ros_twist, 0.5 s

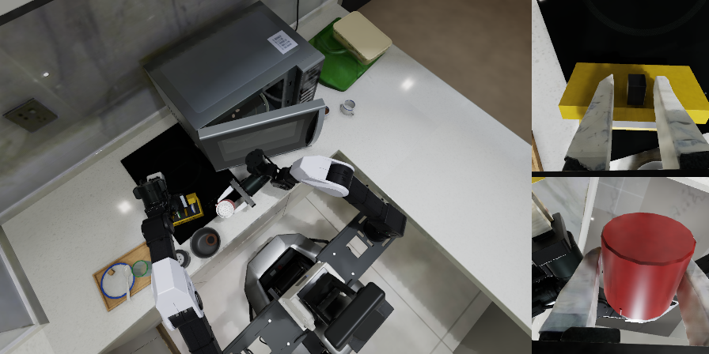R 391 38 114, 0 99 -17, -97 -4 -25, 56. L 531 154 117, 52 -20 -83, -35 -93 0, 30. Camera 164 69 926, 26 -23 -94, -66 -75 0

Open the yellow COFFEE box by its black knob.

right_twist: {linear: {x: 0.000, y: 0.000, z: 0.000}, angular: {x: 0.00, y: 0.00, z: 0.00}}
right_gripper: {position: 0.016}
left_twist: {linear: {x: 0.001, y: 0.000, z: 0.005}, angular: {x: -0.01, y: -0.01, z: 0.00}}
left_gripper: {position: 0.032}
